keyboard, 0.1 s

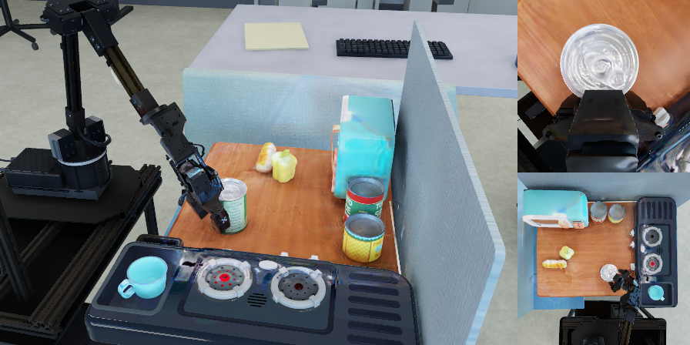R -88 560 706, 23 95 19, 66 -1 -75, 47. Camera 598, 0 55 84, 100 1 0

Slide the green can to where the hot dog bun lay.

> d4 f1 w6
